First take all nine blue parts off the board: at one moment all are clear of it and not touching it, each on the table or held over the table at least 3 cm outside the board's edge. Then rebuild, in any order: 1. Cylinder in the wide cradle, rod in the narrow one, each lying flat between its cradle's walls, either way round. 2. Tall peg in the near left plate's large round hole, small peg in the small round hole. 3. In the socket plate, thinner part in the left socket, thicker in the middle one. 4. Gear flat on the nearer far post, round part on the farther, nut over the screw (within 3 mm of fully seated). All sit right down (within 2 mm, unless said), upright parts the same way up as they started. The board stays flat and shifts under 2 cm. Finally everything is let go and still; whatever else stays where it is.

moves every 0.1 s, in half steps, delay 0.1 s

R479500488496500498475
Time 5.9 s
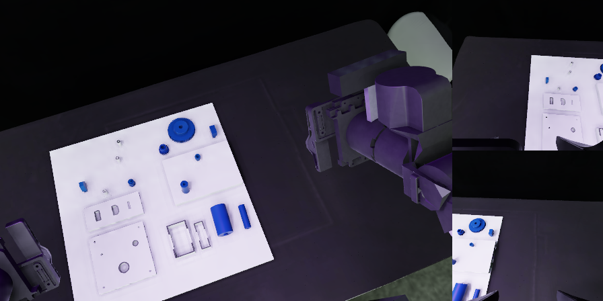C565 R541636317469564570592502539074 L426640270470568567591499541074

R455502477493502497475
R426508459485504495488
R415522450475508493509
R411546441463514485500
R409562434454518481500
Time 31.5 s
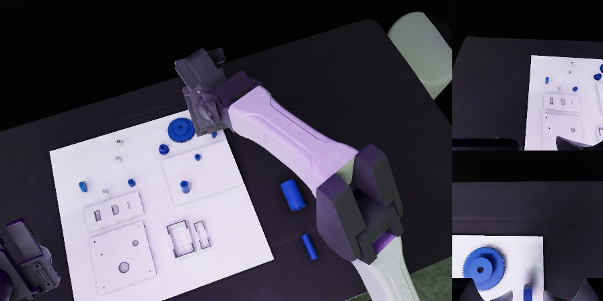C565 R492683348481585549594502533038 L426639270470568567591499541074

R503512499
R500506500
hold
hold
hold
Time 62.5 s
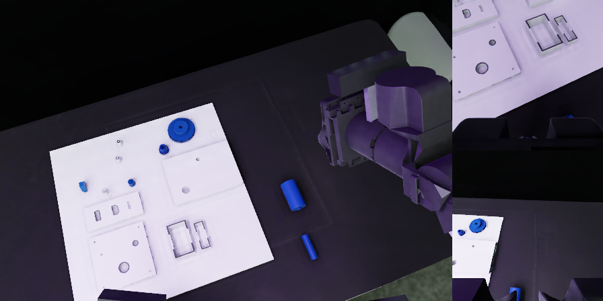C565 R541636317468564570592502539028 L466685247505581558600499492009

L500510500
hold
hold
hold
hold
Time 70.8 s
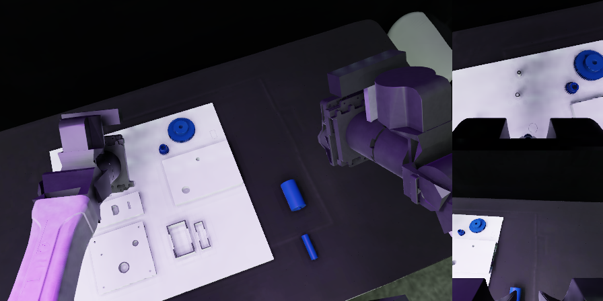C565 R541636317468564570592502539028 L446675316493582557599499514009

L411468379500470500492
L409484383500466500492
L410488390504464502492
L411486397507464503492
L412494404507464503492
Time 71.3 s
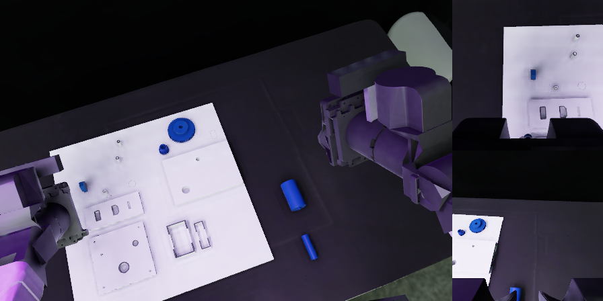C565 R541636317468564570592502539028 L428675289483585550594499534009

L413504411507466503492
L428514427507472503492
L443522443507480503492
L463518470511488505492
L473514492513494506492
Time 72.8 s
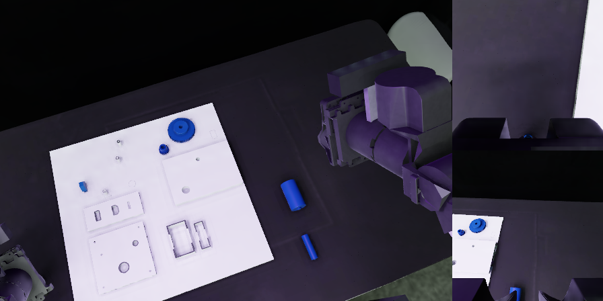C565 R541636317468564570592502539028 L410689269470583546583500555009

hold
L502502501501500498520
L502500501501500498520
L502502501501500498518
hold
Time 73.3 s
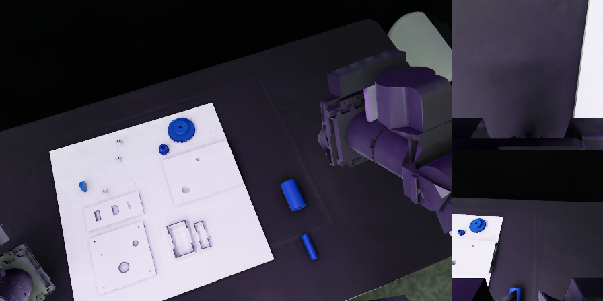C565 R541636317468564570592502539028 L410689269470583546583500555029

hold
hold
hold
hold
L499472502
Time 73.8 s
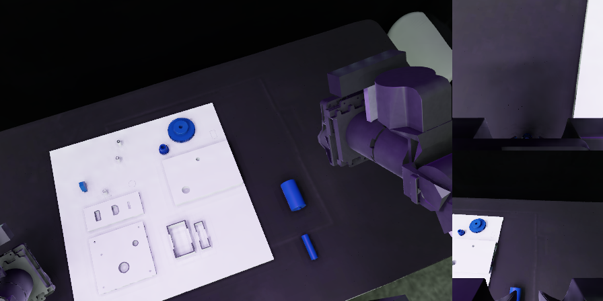C565 R541636317468564570592502539028 L410689269470583547584499555028

L499446502
L500434509500500500500
L502426521501502503500
L517428559499510502500
L532438588494514499500
L548458619489522495500
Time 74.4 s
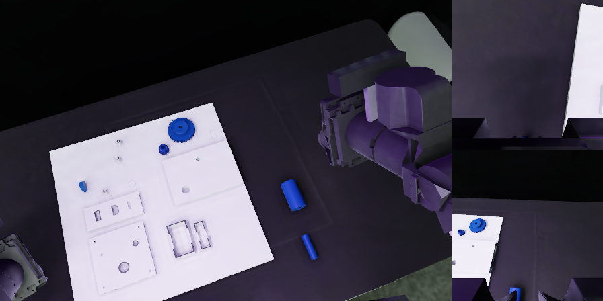C565 R541636317468564570592502539028 L410681274472583547585499553028

L556486623483524494500
L553504604477522492507
L550506592477520494507
L544500582480516495505
L542494575482516496500
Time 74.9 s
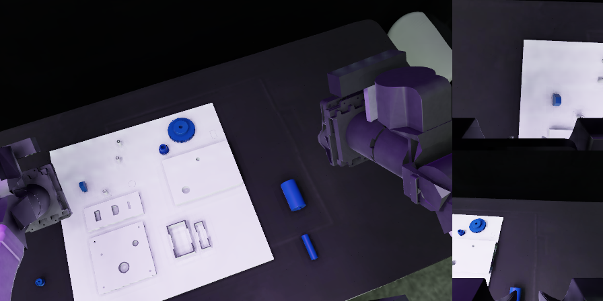C565 R541636317468564570592502539028 L419679303482586547593499537036

L536494556484512497500
L532498539486508498500
L525502514486506498500
L518504499488504497500
L513506491490502498500
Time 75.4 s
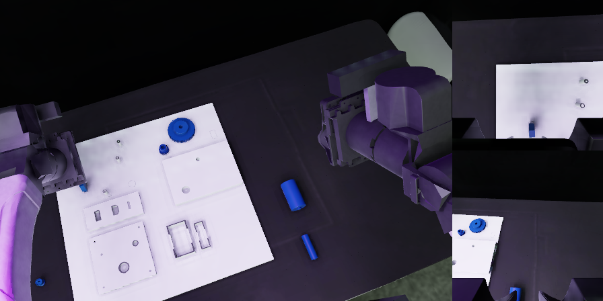C565 R541636317468564570592502539028 L423679316487589544595499531036

L509508491494500499500
L507504494
L506502496
L506502496
L507502494
L507504494
L509502495
L506502496
L507502494
L504502495
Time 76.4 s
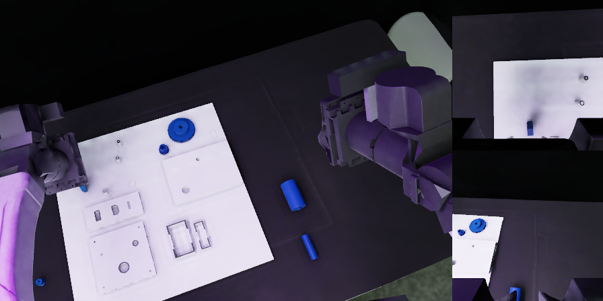C565 R541636317468564570592502539028 L424679315487590542595499530036

L502502496
hold
hold
hold
hold
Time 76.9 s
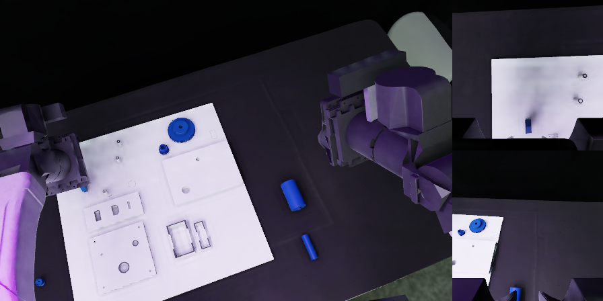C565 R541636317468564570592502539028 L425679315488590541595499531036

L498510504
L497518505499496502500
L497526507
L498528510500494500500
L497524512502494501500
L495520515504494502500
L495518515505494503500
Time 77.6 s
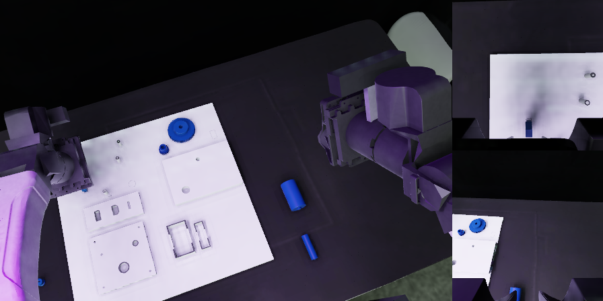C565 R541636317468564570592502539028 L425684314487591539594500533036

L495516515506496501500
L496512514506498501500
L496506514
L496504514
L494502513
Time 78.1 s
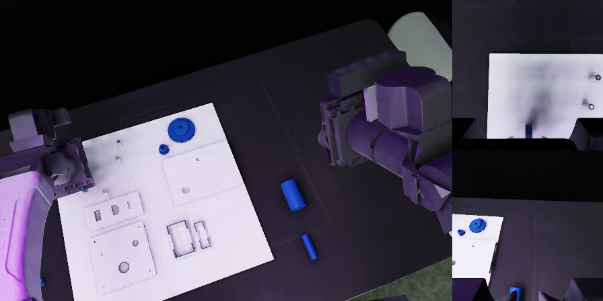C565 R541636317468564570592502539028 L425686315486591539594500535036

L495504511
L496504509
L497504505
hold
hold
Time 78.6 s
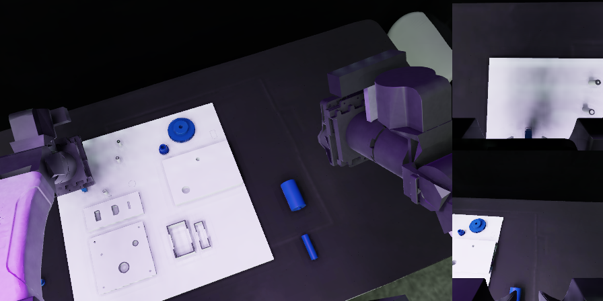C565 R541636317468564570592502539028 L424686316485590541594499535036

hold
hold
hold
L499500497498500499464
L501500498498500499464
L501500498498500499478
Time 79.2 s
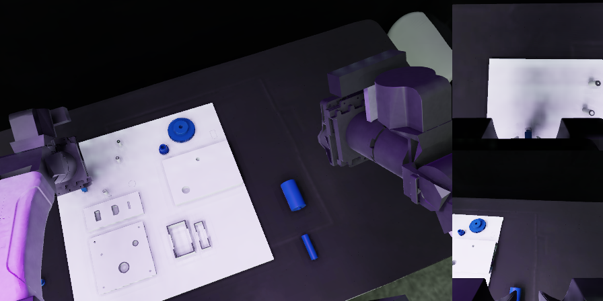C565 R541636317468564570592502539028 L424686317485590541594499535014

L501498498500500500495
L501498498500500500495
L503498499500500500495
L503470499
L501444498
L497412497504500502495
L495390497508500502495
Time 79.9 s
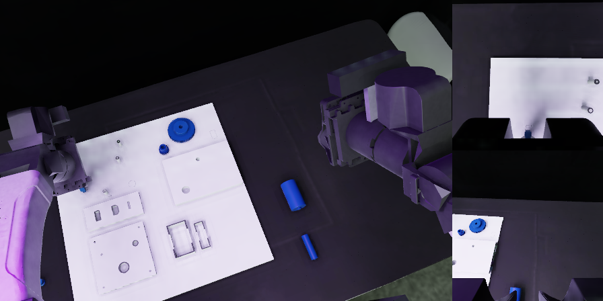C565 R541636317468564570592502539028 L424683316485590540594500535006

L482396472508500502495
L472398447507500503495
L446422411505500503495
L424442388505502504495
L414480381503504503495
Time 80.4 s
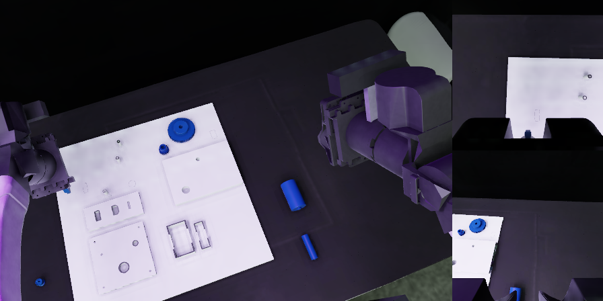C565 R541636317468564570592502539028 L420672308485590540593499537006

L414508396505508504495
L433526427508510506495
L449530452511514505495
L466518484516514508495
L475506506519512511495
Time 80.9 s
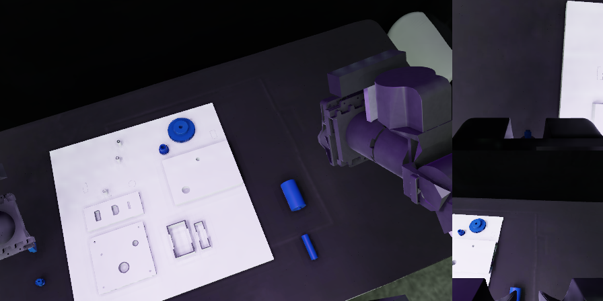C565 R541636317468564570592502539028 L406683284487594532592499540006

L482494520521510512495
L485490524521508512495
L486486525519508511495
L491494520514508509495
L492496518512506508495
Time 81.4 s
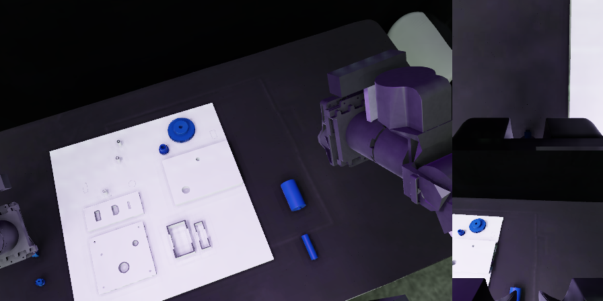C565 R541636317468564570592502539028 L405688284487592536593499537006

L493500515510506507495
L495500511508506506495
L496500509506504505495
L497500507505504504495
L496500505505504504495
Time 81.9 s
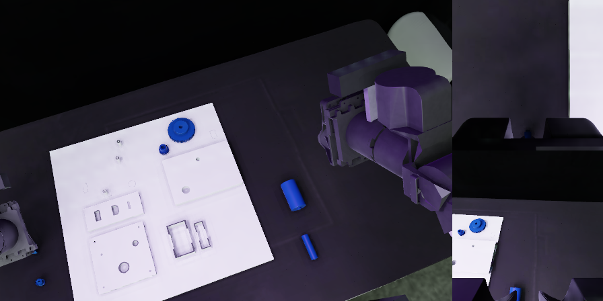C565 R541636317468564570592502539028 L404688285486591539593499537006

L496500505505504504495
L497500503503504503495
hold
hold
hold
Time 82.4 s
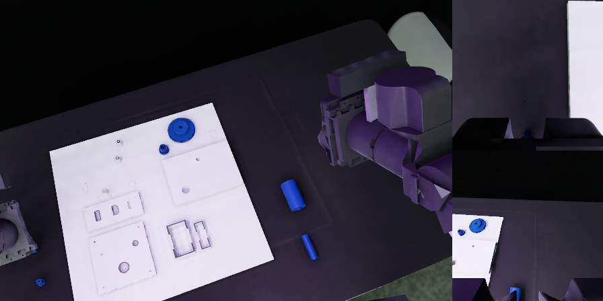C565 R541636317468564570592502539028 L403688286485590540593500536006

hold
hold
L501500498500500500520
L501500498500500500520
L501500498500500500518
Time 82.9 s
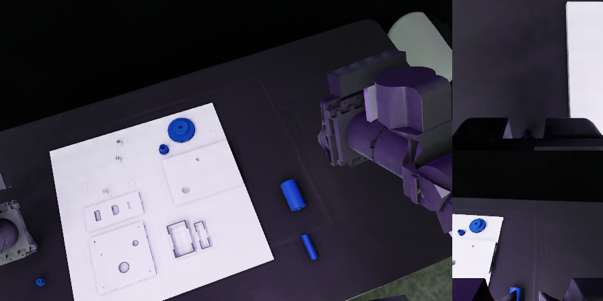C565 R541636317468564570592502539028 L403688286485590540594500535017

L499492502
L497490505
L497490505
L497490505
L497464505
L497436505
L503430508504500502500
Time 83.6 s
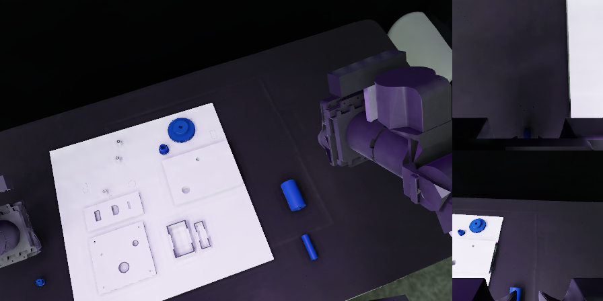C565 R541636317468564570592502539028 L404688285485591540594500535025

L510434507504502500500
L542444519506504501500
L569450536507508499500
L602458565513514500500
L618462583520514500500
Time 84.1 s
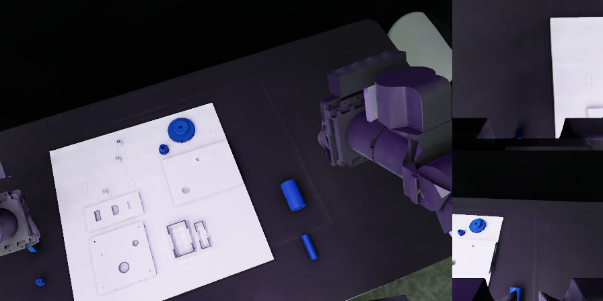C565 R541636317468564570592502539028 L409680290486589543595500531025

L619466590526514501533
L614468597532514502533
L609472597534514503520
L609478597534514503500
L609484597532514502500
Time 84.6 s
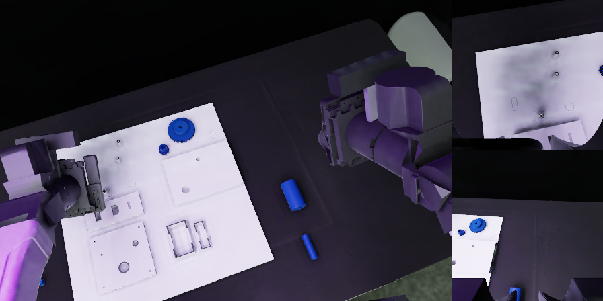C565 R541636317468564570592502539028 L434677308495582556599497514059

L611492598530514501500
L609502599528514502500
L609504603526512501500
L601498600526510501500
L596490597524508500500
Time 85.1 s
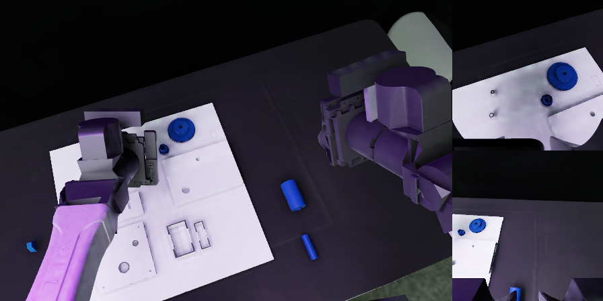C565 R541636317468564570592502539028 L459677325504572569600497498058

L575490581520504500500
L557494568516500499500
L533506544509496500500
L517514530504494500500
L507520519503494499500
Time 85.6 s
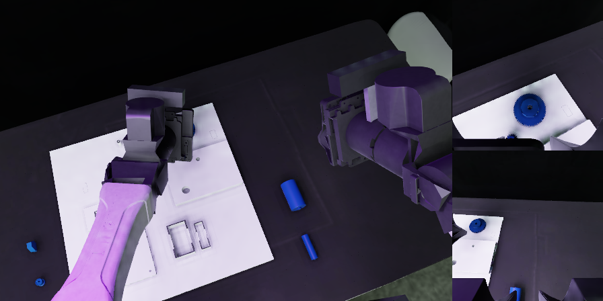C565 R541636317468564570592502539028 L473676338508565576600498491058

L503522512503494499500
L504518511
L503516508
L503520503
L504522502
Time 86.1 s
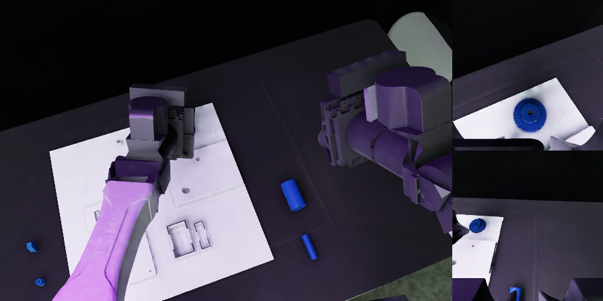C565 R541636317468564570592502539028 L473676340507563577600499491058

L504524500
L503522499
L502516496
L499508497
hold
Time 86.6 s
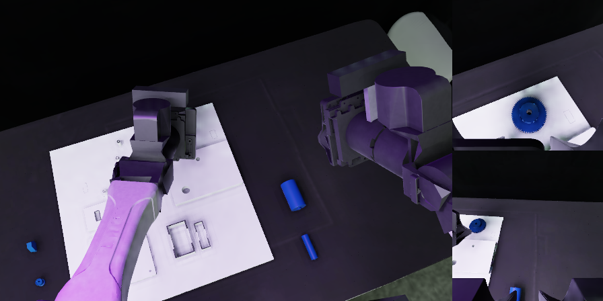C565 R541636317468564570592502539028 L474679340506563577600498493058

hold
hold
L502502523
L507502543
L507500547
L507500538
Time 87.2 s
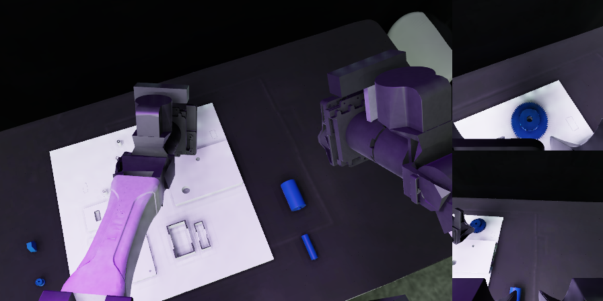C565 R541636317468564570592502539028 L474680345506563578600498494058

L505500527
L506500525
L505500513
L504504506
L504506506
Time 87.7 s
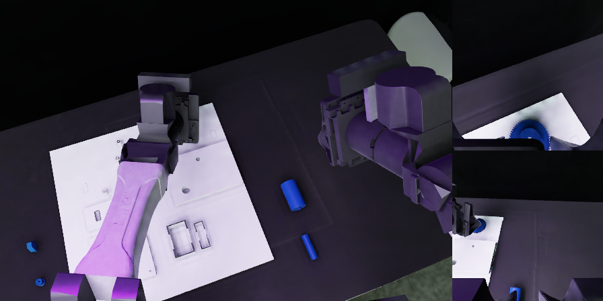C565 R541636317468564570592502539028 L475682351506562578600498494058

L504502506
L503504503
L502506501
L504508502
L504508502
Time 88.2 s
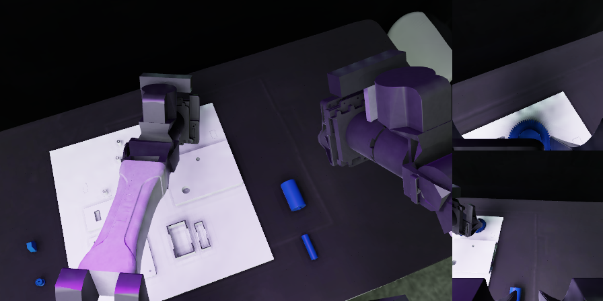C565 R541636317468564570592502539028 L475684351506563577600498494058

L504506502
hold
L503496503
L503496503
L503496503
L503496503
L501496503
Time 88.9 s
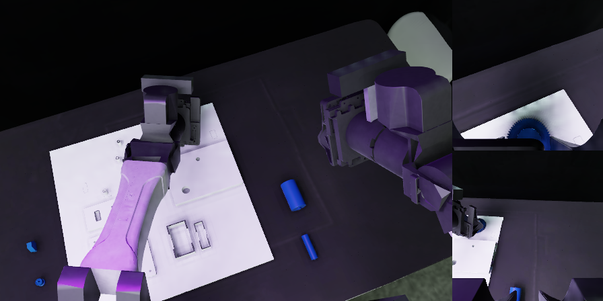C565 R541636317468564570592502539028 L475686351506564577600498494058

L501492503
L500490504
L498492504
L499496502
hold
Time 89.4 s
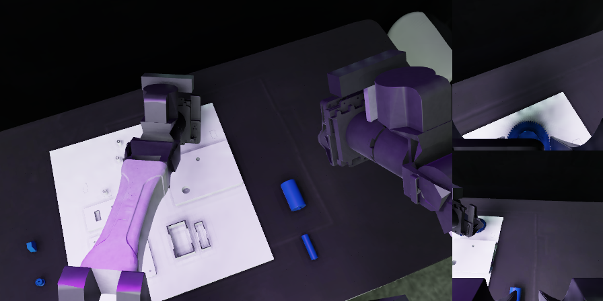C565 R541636317468564570592502539028 L475685352506563577600498493058

L500504496
L499504497
L498506495
L499508493
L499510493
L499508493
L499508493
L498508495
L499508493
L500504496
hold
L499494502
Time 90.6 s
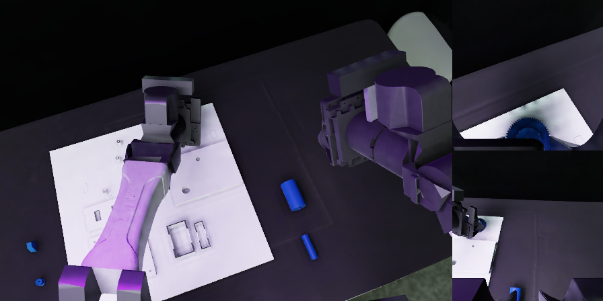C565 R541636317468564570592502539028 L475686351506564576600498494058

L499494502
L499494502
L500494500
L500494500
L500496500
L500494500
L500496500
L500492500
L499490502
L499490502
L499490502
L500490500
L500492500
L499490502
L499490502
L499490502
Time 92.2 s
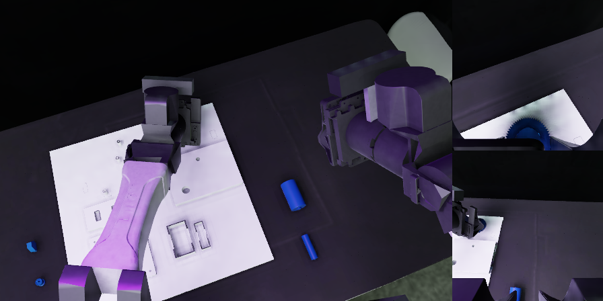C565 R541636317468564570592502539028 L475686351506564577600498493058

L499490502
L501490503
L500492504
L500492504
L500494504
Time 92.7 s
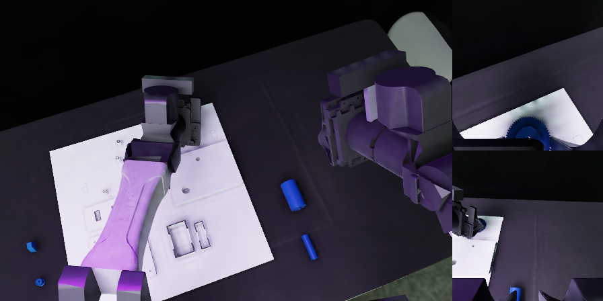C565 R541636317468564570592502539028 L475686351506565576600498494058

L501496503
L501496503
L501496503
L501496503
L501496503
L501496503
L499496502
L501496503
L501496503
L499496502
L501496503503500499460
L499498502503500499460
L499498502502500501460
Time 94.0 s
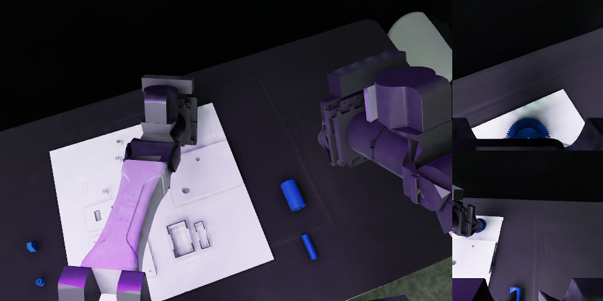C565 R541636317468564570592502539028 L475686351506564576600498494037

L500500500500500500471
L501500498500500500471
L501500498500500500471
L500470500
L498440499
L498402499503500499490
L495374496507500499490
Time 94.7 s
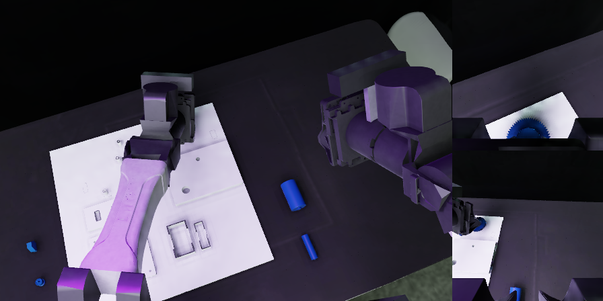C565 R541636317468564570592502539028 L475682352506563577600498493030

L475378477505496498490
L455396464503494499490
L417446442496486500490
L376498425489480499490
L351542413484474501490
